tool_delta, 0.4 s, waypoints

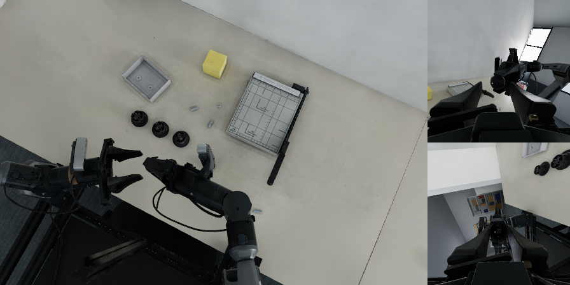R -140 793 98, -87 26 42, 15 95 -28, 35. L -180 794 101, 98 -13 15, 11 -30 -95, 54. Camera 1101, 0 98 19, 100 0 0

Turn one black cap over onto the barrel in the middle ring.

R500500500500500500487 L495504525501499501501
